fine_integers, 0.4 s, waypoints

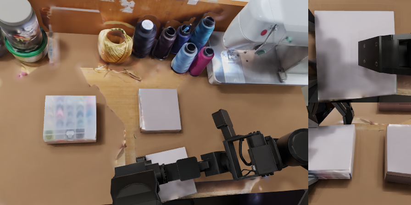R 195 -51 38, -8 66 -75, 9 -74 -66, 77. L 182 50 10, 3 -23 -97, -99 -12 0, 74. Camera 147 187 735, 33 -23 -92, -8 -97 21
19506,-5118,3826,-24113,-1453,553,7655,18171,5021,982,22272,-19744,2667,7390

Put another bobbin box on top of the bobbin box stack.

19682,-4156,6047,-24057,-1398,574,6409,18654,5168,3210,22193,-19763,2736,7341
